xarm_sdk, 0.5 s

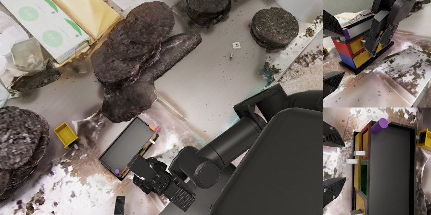R 266 69 74, 50 9 -86, 14 -99 -2, 59. L 234 195 133, 58 -58 -57, -30 50 -81, 68. Camera 178 68 946, 22 -23 -95, -72 -69 0
right.set_servo_cartesian([266.2, 68.7, 74.3, -178.6, -30.8, 7.6])
right.set_gripper_position(461)
left.set_servo_cartesian([234.2, 195.4, 132.8, -125.0, 6.7, -139.5])
left.set_gripper_position(533)

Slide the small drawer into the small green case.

right.set_servo_cartesian([256.8, 39.9, 79.1, -175.5, -35.2, 15.6])
right.set_gripper_position(850)
left.set_servo_cartesian([274.8, 196.8, 159.3, -131.4, -7.6, -125.4])
left.set_gripper_position(471)
